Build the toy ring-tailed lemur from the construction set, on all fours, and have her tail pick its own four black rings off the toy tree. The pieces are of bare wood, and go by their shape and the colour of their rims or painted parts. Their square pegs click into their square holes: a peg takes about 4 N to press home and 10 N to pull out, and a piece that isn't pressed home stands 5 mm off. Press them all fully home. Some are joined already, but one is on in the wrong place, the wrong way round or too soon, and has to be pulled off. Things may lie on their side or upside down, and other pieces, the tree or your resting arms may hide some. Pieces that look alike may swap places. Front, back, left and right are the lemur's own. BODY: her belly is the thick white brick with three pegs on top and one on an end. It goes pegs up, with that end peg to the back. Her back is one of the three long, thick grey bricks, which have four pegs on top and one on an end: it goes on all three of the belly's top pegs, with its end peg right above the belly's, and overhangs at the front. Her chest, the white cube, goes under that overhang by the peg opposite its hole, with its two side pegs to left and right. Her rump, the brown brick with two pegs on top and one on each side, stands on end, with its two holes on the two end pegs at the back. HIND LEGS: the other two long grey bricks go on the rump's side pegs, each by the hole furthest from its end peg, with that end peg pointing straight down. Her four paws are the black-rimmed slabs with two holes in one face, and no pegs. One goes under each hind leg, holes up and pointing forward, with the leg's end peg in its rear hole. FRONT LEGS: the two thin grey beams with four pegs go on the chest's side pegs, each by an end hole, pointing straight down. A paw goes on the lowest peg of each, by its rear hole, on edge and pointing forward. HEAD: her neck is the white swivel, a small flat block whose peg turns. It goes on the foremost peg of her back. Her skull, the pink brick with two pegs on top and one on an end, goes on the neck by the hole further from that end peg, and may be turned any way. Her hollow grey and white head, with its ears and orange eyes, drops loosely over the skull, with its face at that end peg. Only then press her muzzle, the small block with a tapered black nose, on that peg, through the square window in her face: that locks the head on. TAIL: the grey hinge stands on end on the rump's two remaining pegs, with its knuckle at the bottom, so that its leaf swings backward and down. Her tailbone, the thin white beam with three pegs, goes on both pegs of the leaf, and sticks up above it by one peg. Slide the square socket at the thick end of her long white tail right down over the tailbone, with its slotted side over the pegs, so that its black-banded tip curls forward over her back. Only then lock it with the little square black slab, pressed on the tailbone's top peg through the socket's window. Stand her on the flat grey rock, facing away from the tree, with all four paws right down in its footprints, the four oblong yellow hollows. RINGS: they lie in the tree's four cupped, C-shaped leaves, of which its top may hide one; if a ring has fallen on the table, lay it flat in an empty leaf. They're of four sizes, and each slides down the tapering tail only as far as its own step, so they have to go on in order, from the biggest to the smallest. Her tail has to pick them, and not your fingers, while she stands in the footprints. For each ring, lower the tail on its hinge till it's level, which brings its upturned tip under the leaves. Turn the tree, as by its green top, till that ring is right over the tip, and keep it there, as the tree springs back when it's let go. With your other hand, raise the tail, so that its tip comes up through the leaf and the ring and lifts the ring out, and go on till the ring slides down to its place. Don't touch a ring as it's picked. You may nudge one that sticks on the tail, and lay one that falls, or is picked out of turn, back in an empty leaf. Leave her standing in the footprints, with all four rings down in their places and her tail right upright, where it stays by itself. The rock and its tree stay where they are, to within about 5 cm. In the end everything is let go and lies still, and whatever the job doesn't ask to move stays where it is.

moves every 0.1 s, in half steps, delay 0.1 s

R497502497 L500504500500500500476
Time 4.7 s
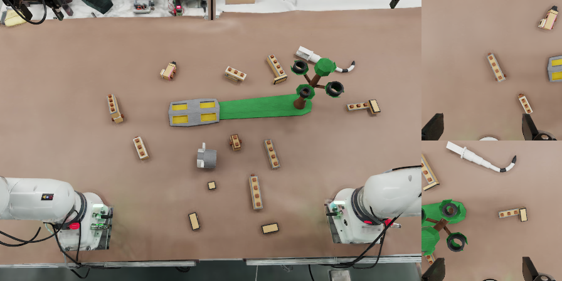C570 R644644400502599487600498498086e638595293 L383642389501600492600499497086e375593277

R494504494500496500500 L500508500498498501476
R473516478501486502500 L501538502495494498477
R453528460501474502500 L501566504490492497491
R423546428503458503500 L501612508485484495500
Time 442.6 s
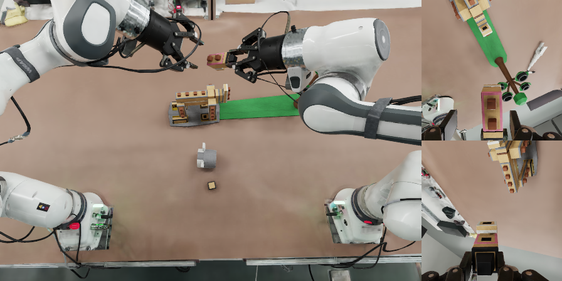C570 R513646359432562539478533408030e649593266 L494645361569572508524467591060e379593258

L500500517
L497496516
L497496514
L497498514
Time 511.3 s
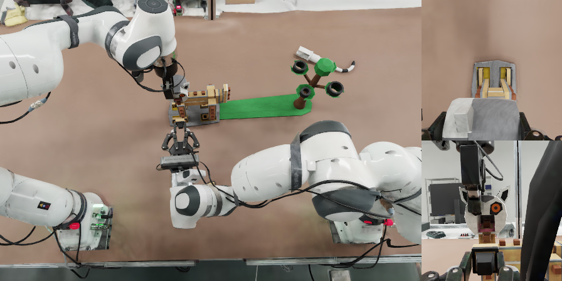C570 R472713341492496600600500508030e566636279 L465701370499600502490498599075e388596286

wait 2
L500508500
L500516500
L500526500
L500532500
L500534500
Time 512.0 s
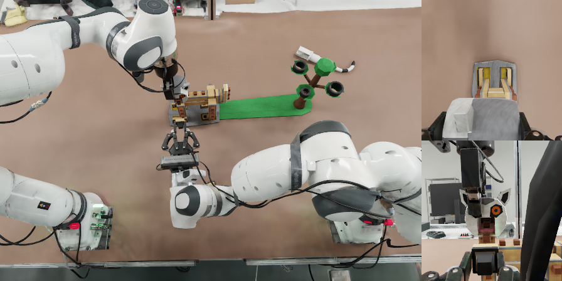C570 R472713341492496600600500508030e566636279 L465703370499600501490499600075e388596287

L497532499500500500490
L497526499
L497522499
L497516497
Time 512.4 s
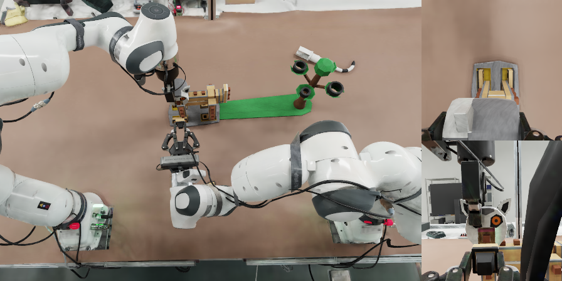C570 R472713341492496600600500508030e566636279 L465708370499600500491500600075e389597289

L497512497
L496512495
L496512495
L499506496
L499502498
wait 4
L499502498502500499514
L499502498502500499511
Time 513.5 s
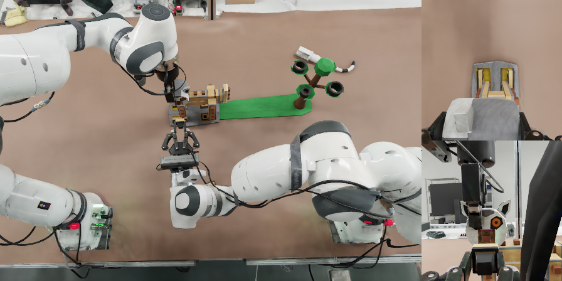C570 R472713341492496600600500508030e566636279 L465708370499600500491500600075e389597289

L499502498502500499511
L499502498502500499510
hold
L497498497
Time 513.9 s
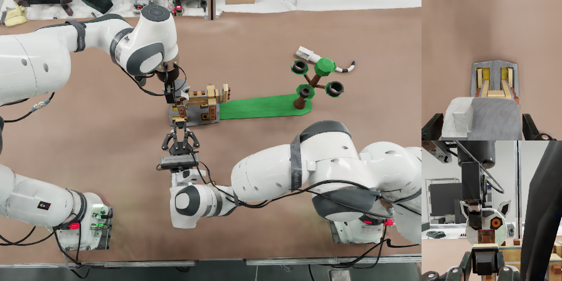C570 R472713341492496600600500508030e566636279 L465709370500600501491499600086e389597289

L497496499
L496496499
L496496499
L496496499
L496496499
L496496499
L496496499
L496496499
L497496499
L497496499
L497496499
L497496499
L497496499
L497496499
L497496499
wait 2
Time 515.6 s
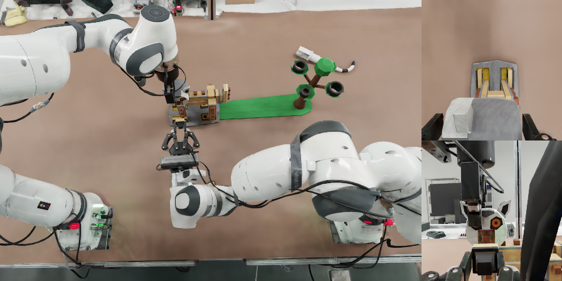C570 R472713341492496600600500508030e566636279 L465708370500600501491499600086e389597289

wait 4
R498498501 L502498499
L502496499
R496498508496502499490 L502478499
R495498515494502500490 L501460497
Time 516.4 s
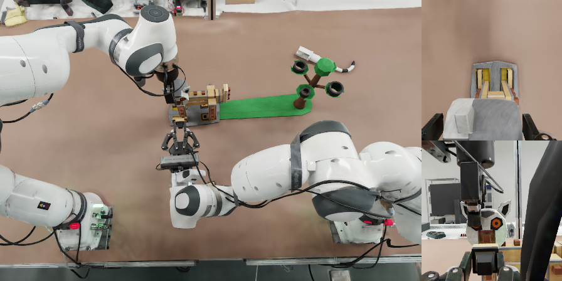C570 R472713341492496600600501508030e566636279 L465708370500600501491499600086e389597288

R493498534493504498490 L499430498499500498500
R495498551493504498490 L501406497498500494500
R499500560493504498490 L497390499497500475476
R501502561493504498490 L495386498494502460476
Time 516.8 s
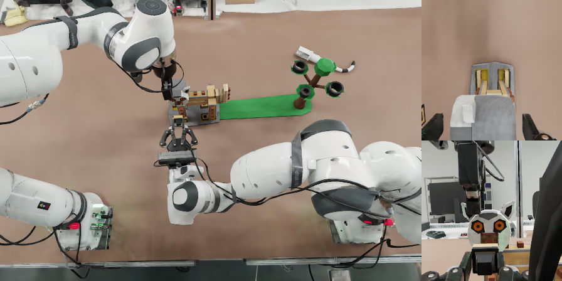C570 R470712345493497600600501507030e566636280 L464700370500600503491497600086e387595284

R502504546 L481396501494502438476
R500502530 L467410502496502425491
R498502513 L456444503501502415500
R498502505 L453470504503500409500
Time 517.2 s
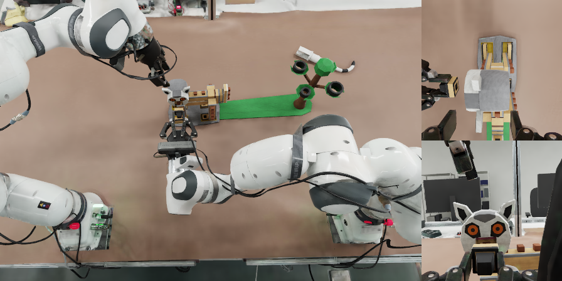C570 R470712352494500600600502506030e566636283 L463683371532595499492504600062e382593272

R499502504 L453512504507498408500
R499502504 L457542505508496410500
R499502504 L464580507509496414500
R499502504 L469604509510496416500
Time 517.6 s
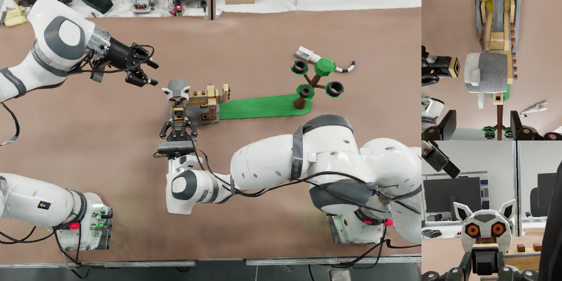C570 R470712352494500600600502506030e566636283 L455683371574568500495505600062e375593266

R499502504 L475636513510496417500
R499502504 L478662523508496418500
R499502504 L488670536507494427500
L492670548508492433500
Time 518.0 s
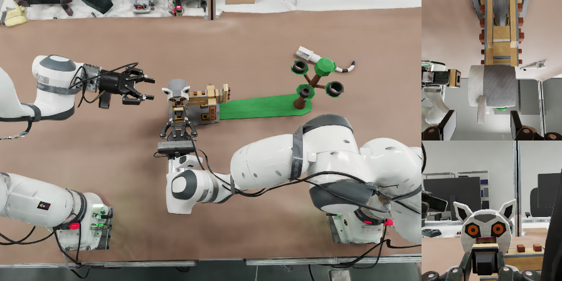C570 R470712352495500600600501505030e567636283 L450700367595530503496501600062e375595282

L505638554505492449500
L516602556505494462500
R497498499 L519560553504494477500
L519524546503496486500
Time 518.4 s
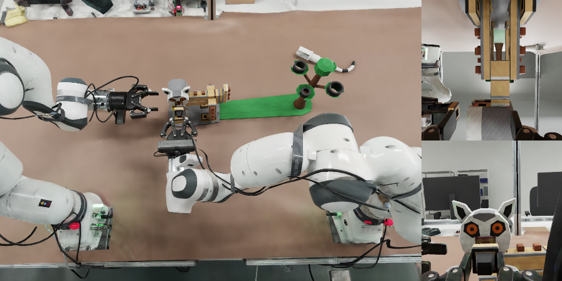C570 R470713353495501600600501505030e567636284 L450720368600505505495501600062e380606312

L514502538504496492500
L507494531502494495500
L503496526502494495500
L502498523501494496500
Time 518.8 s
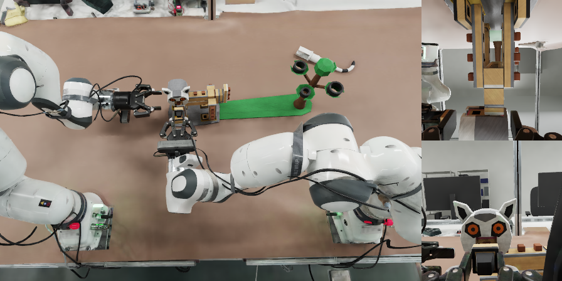C570 R470712352494501600600501506030e567636284 L452722371600503504496500600062e381610318

L502498523501494496500
L502498523501494496500
L502498523501494496500
L502498523501494496500
L501500519501494496500
L500502513
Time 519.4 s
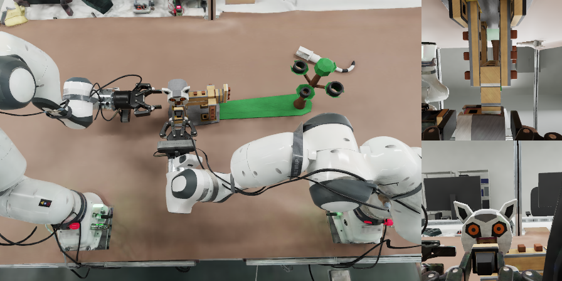C570 R470712352494500600600501506030e567636284 L452721372600502505495499600062e381610318

L499506509
L499508504
L501508504
L501508504
L501508504
L499508504
L499508504
L499508503
L501510502
L501510502
L501510502
L501508502
L501508502
L501508502
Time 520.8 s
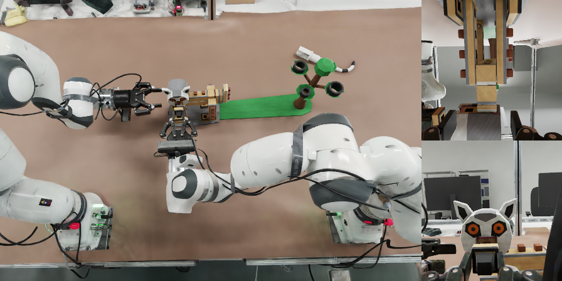C570 R470713352494500600600500506030e567636284 L452721373600501507493500600062e380610318

L501506502
L499506503
L499504503
L525504504
L551506505
L548506504
L556512501501498502500
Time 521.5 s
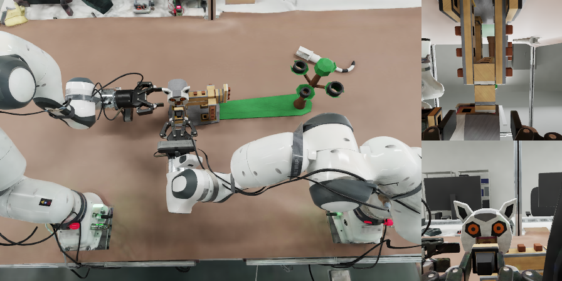C570 R470713352494500600600500506030e567636284 L455720374600500508492500600062e381611318

L554516502
L554516502
L540516500
L535514502
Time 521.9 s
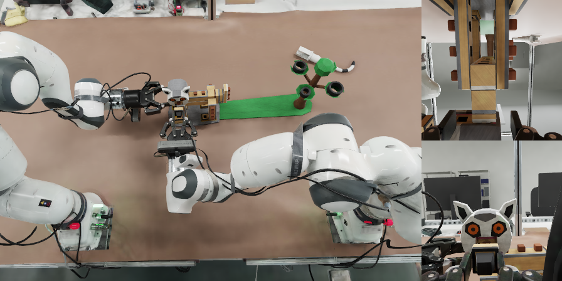C570 R470712352494500600600500506030e567636284 L463720374600499509491500600062e383611319

L530514502
L529516502
L530516502
L524516502
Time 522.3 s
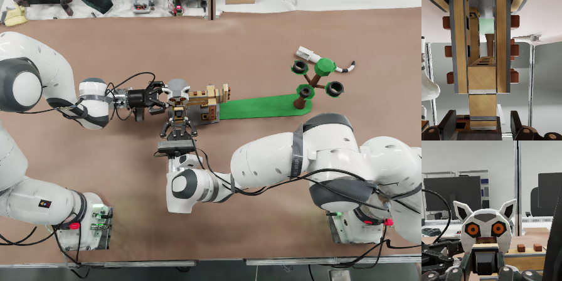C570 R470712352494500600600500506030e567636284 L466720375600499509491500600062e385611319

L523516500
L524514502
L522514501
L519514499
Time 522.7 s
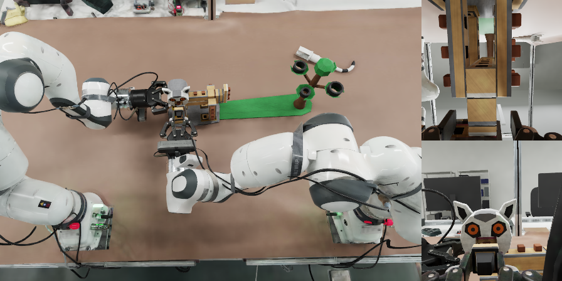C570 R470712352494500600600500506030e567636284 L469720375600499509491500600062e385612319

L517514500
L515516499
L513516500
L511514500
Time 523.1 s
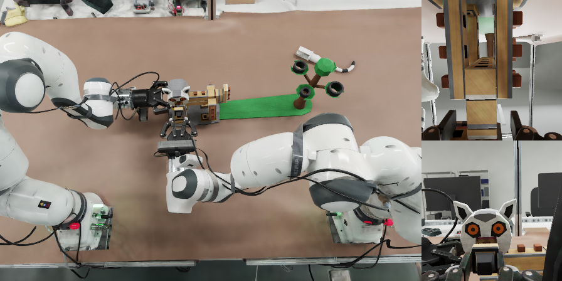C570 R470712352494500600600500506030e567636284 L470720375600499509491500600062e386612319

L508514499
L508514499
L508514499
L508514499
L508514499
L508512499
L506508500
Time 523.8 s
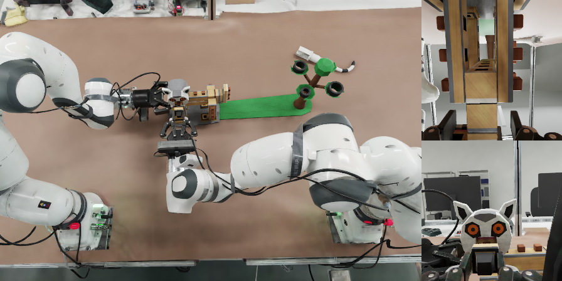C570 R470712352494500600600500506030e567636284 L471721375600500509491500600062e386612319

L503504501
hold
L494500502
L496500501
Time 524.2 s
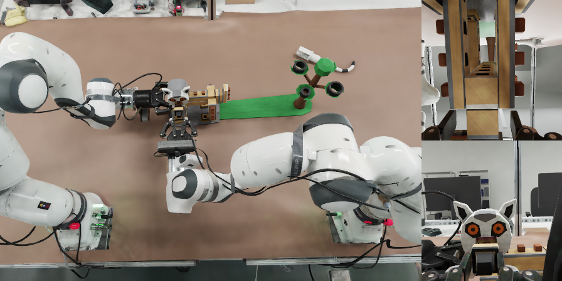C570 R470712352494500600600501506030e567636284 L472722375600501509491500600062e387613319

hold
hold
hold
L499498498500500500460
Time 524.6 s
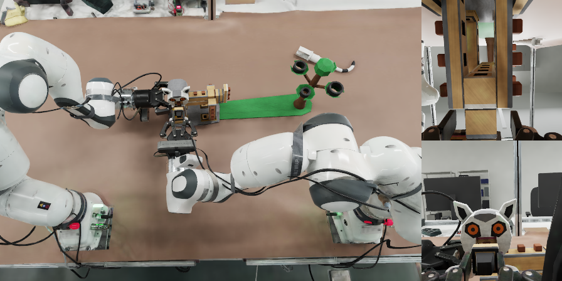C570 R470712352494500600600501506030e567636284 L471722375600501509491500600062e387613319

L499498498500500500460
L499498498500500500460
L499498498500500500460
L499498498500500500469
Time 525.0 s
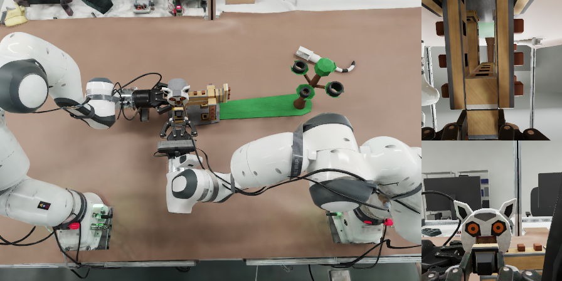C570 R470712352494500600600501506030e567636284 L471722375600501509491500600032e387613319

L499498498500500500469
L499498498500500500469
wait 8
R499500504
R498500511497498499490
R498500513
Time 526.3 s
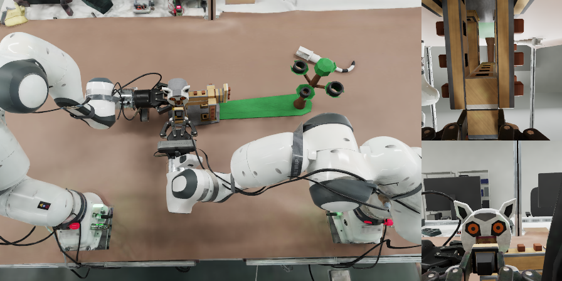C570 R470712353494500600600501506030e567636284 L471722375600501509491500600032e387613319

R495502517495498498490
R494504519492496496490
R494506519492496496490
R495506515492496496490
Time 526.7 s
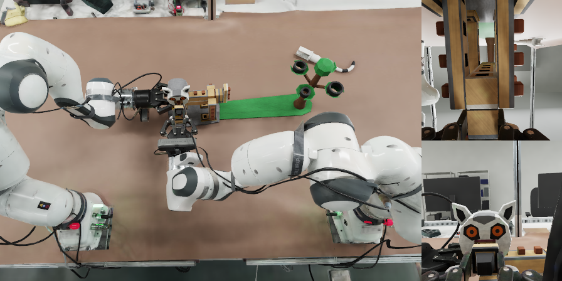C570 R471712354494500600600501506030e567635284 L471722375600501509491500600032e387613319

R495506510494498496490
R494506506494498496490
R492508503494498496490
R492508503494498496490
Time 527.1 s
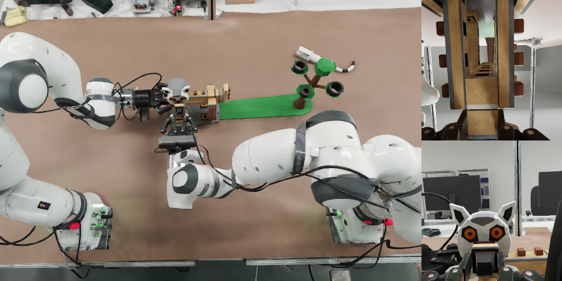C570 R471712356494501600600501506030e568635285 L471722375600501509491500600032e387613319

R492508503494498496490
R492508503496498495490
R492508503496498495490
R495506504
R495506504
R495506508
R493506511
R493506511
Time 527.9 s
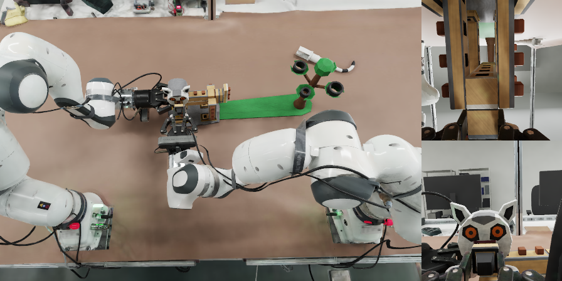C570 R471712356494502600600501506030e568635285 L471722375600501509491500600032e387612319

R493504509
R494504506
R493504505
R493502505
